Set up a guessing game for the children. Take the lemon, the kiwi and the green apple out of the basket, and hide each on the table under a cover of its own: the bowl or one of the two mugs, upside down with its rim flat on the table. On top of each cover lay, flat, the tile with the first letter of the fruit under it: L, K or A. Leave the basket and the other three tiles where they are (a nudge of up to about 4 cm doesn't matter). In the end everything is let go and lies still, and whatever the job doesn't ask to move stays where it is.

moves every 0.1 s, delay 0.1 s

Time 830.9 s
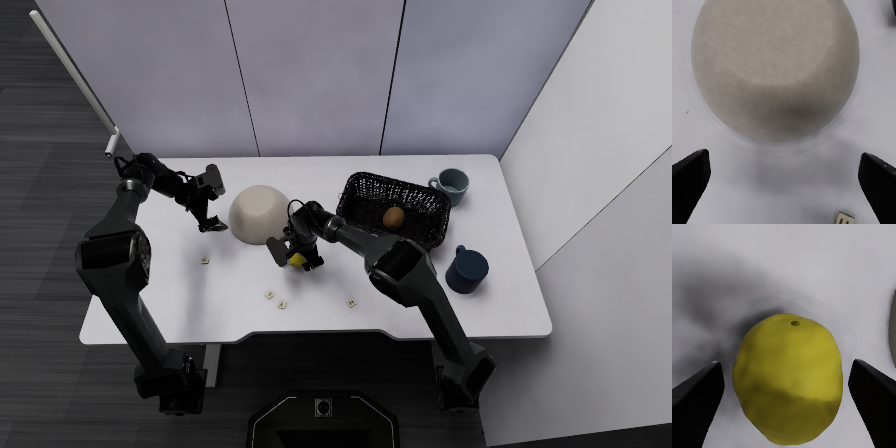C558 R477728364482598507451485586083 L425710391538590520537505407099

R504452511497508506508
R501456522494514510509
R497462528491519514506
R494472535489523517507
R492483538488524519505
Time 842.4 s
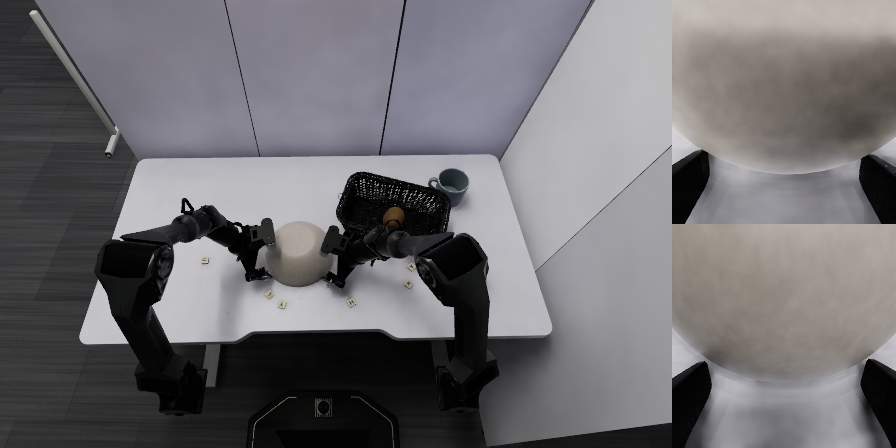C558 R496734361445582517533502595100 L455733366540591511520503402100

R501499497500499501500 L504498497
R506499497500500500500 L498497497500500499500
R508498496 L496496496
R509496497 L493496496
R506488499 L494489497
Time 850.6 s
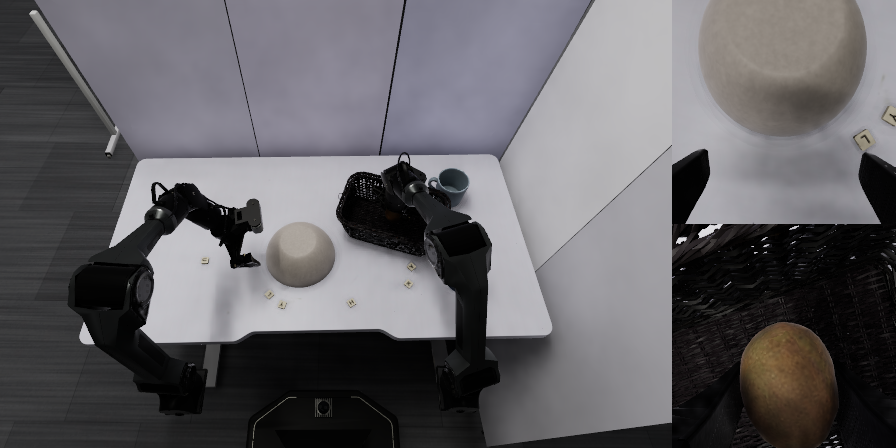C558 R544717398514596525580505440052 L451710365541591511519503402100

R490433482505497503490
R483438472507495504490
R478443466508494505490
R474461456505495504490
R471477450502496503490
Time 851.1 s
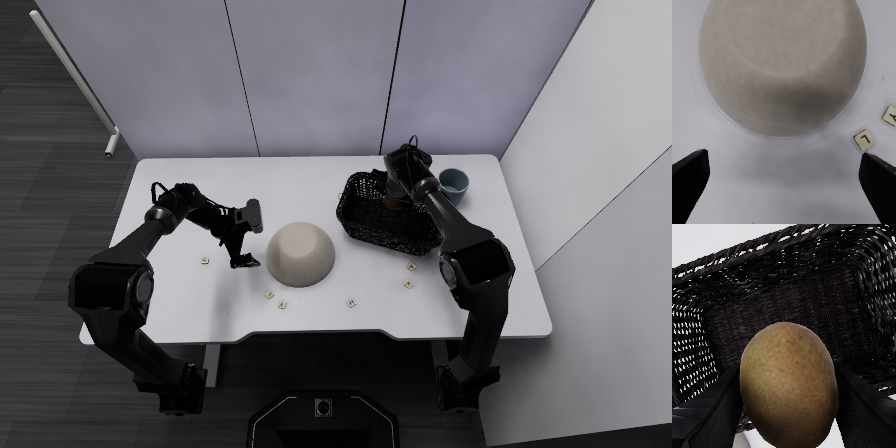C558 R537691388508593535583514445052 L451710365541591511519503402100

R471504447497497500490
R472522448494498498490
R477542455492499496490
R479553462493500496490
R483559472496500497490
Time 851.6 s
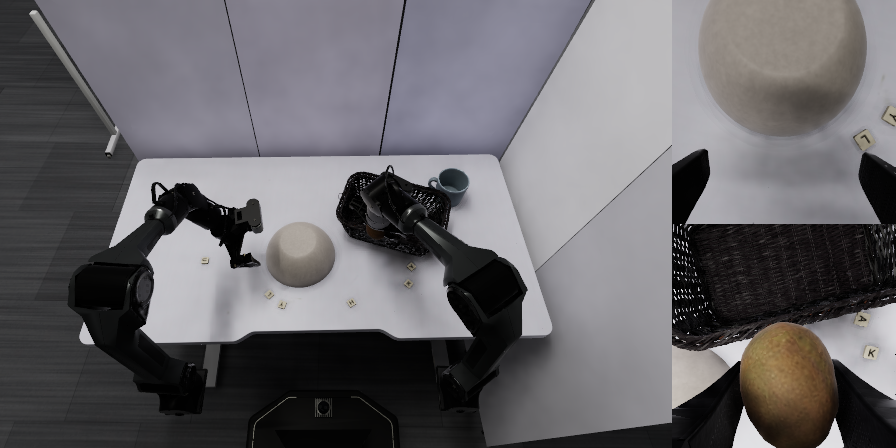C558 R526700368510596527584507447052 L451710365541591511519503402100

R485564478497500498490
R489561486
R492557491
R495547496
R496539498
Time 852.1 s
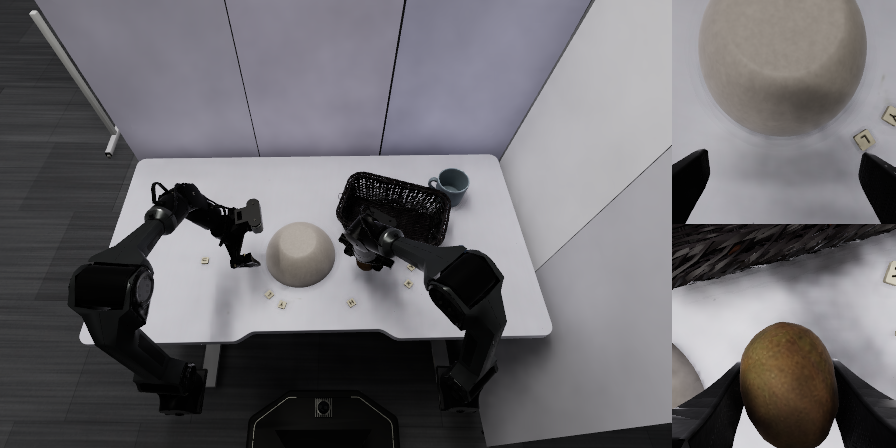C558 R522724361512596524584503446052 L451710365541591511519503402100

R497528500
R498521500
R499514499
R500510498
R500507498
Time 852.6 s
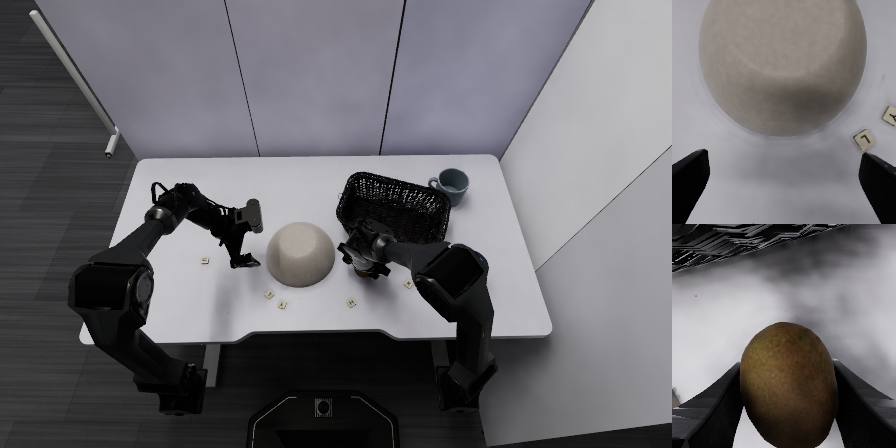C558 R521732361511596525584504446052 L451710365541591511519503402100

R500505498
R500504498
R501504498
R501504498500499500526
R500503498500499500526
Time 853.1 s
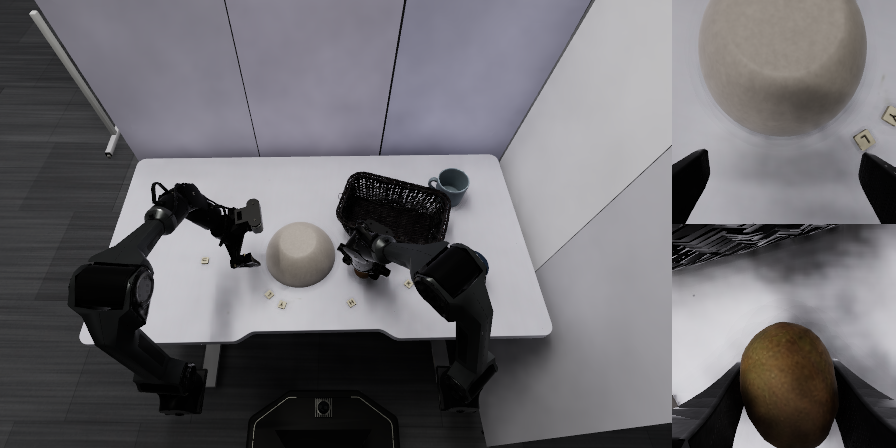C558 R521733361511596525584504446060 L451710365541591511519503402100

R500502498500499500516
hold
hold
hold
hold
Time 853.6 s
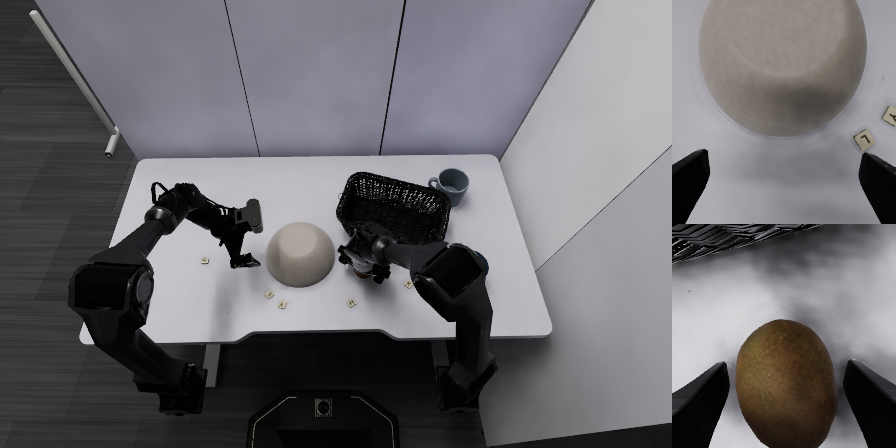C558 R521733361511596525585504447076 L451710365541591511519503402100

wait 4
R500494500 L506499499
R499489499 L513498498500498499500
R499477497 L526494497501495498500
R498466496 L537492497502493497500
R503454501500502499505 L552490495502490495500
R508448505501503499505 L562489494502488494500
R519446515501504498507 L569487493502486493500
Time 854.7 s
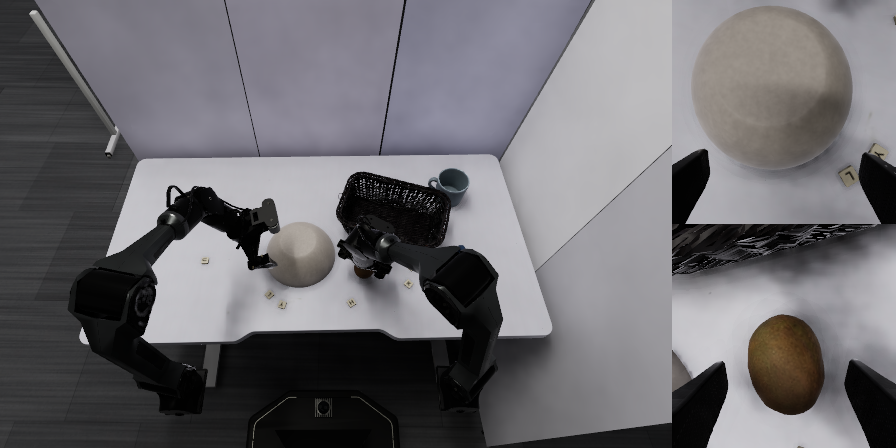C558 R521721361512596527585504447080 L467706362543589516526504404100

R528446524502506498505 L570485493502485492500
R539451534503507497507 L569485494502485492500
R545454539504508496505 L569484496503485493500
R549460544504508495507 L569483498503485493500
R552464547505508494505 L569485498503485493500
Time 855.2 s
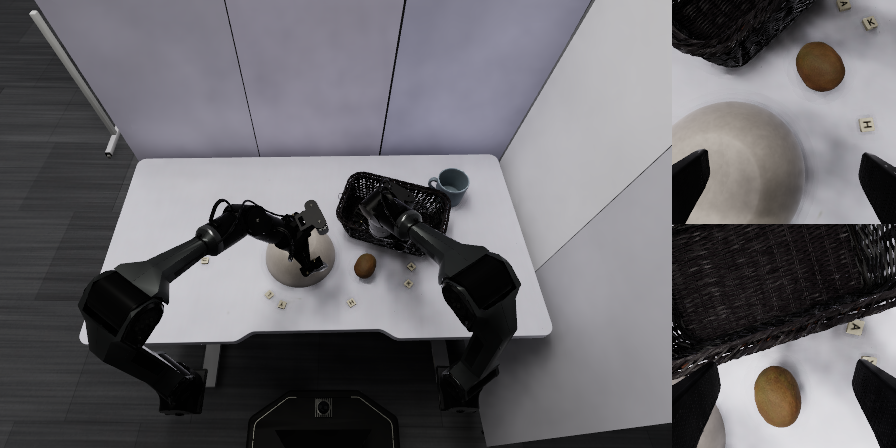C558 R535702375518593531579505439090 L496699358547584527544504410100

R555472549505508494507 L560489498502487494500
R556480550505508494505 L553491499502489495500
R557487551505508494505 L539494500502491496500
R557492551505509494500 L530496501502493496500
R556499551504509494500 L518498502502496497500
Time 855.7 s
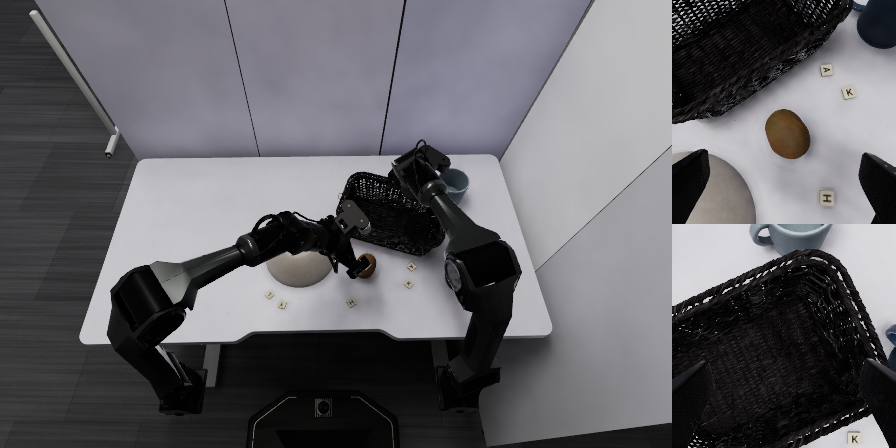C558 R558694396529589535572505430098 L515696356547581535557503418100

R556504551504509494500 L511500503
R555512549504509494500 L507501503
R554518548504509494500 L506501502
R547520542503508495500 L506500502
R541520537504506495500 L506500502
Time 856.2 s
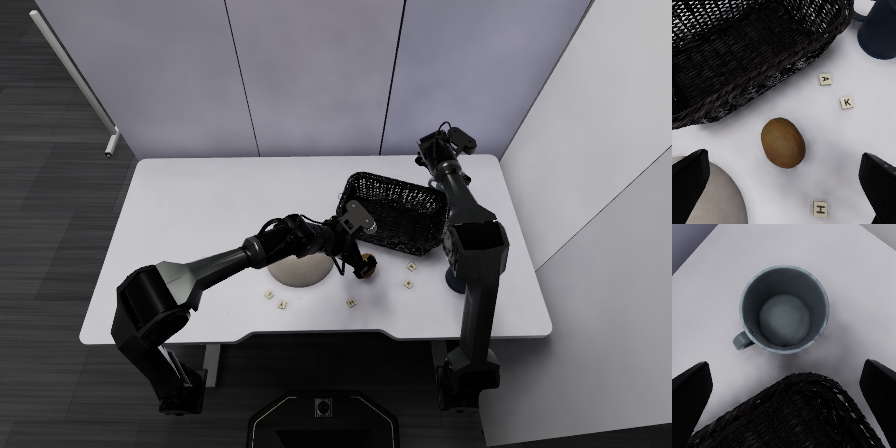C558 R580702416540585534562502421098 L516695356547581536558503419100

R530515527504504497500 L505500501
R522510521504503498500 L503501501
R513502513503502499500
R507497508
R504494504
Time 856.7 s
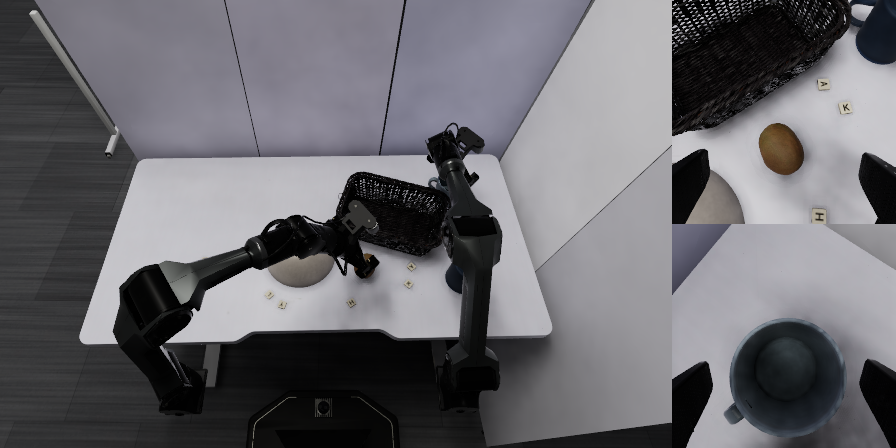C558 R588708423544583535559502419098 L518696356548580537558503419100

R504494502
R504495502
R504495502
R504495501
R503497500
